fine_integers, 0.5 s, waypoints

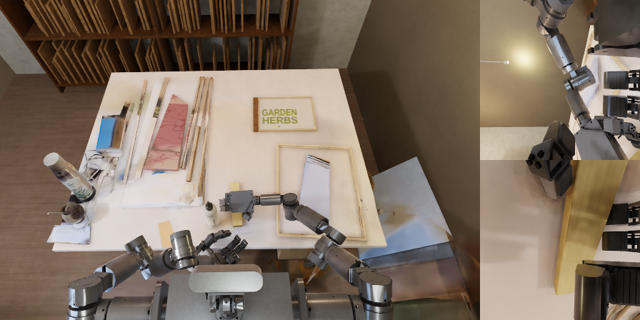R 496 -13 20, 28 -2 -96, -47 -87 -11, 49, tips -58 -63 139, -72 -120 138, -47 -137 136, -5 -90 65. L 286 -6 204, 76 -57 30, -11 -58 -81, 49, tips -57 82 128, -66 139 126, -43 164 129, -11 105 31. Camera -82 -39 1335, 54 0 -84, -1 -100 -1
49594,-1290,1970,-29659,7751,-4269,4901,-5786,-6270,13864,-7155,-11984,13839,-4706,-13694,13639,-548,-9018,6463,28614,-551,20380,-11499,12450,-22812,4899,-5718,8225,12845,-6591,13857,12569,-4332,16356,12905,-1129,10478,3146

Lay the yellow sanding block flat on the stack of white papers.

49485,-1273,4815,-29656,7762,-4218,1861,-5806,-6438,13722,-7161,-11997,13849,-4707,-13696,13640,-556,-8997,6392,28618,-555,20394,-11498,12446,-22814,4940,-5710,8238,12831,-6596,13867,12574,-4336,16365,12906,-1129,10477,3146
